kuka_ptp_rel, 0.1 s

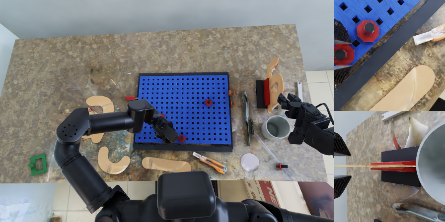R joints 77 -81 -87 -115 69 -46 29, 474 -474 215, 71 -5 -70, 7 100 0, 30. L joints 69 141 50 -117 30 10 -50, 313 69 49, -25 -24 -94, -69 73 -1, 35. Camera 145 -14 1127, 28 9 -95, 1 -100 -9

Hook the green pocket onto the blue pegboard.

R: GRIP(29.4)
L: PTP_REL {A1 -0.96, A2 -0.68, A3 0.20, A4 -0.24, A5 0.29, A6 -0.31, A7 -0.97}
L: GRIP(35.6)
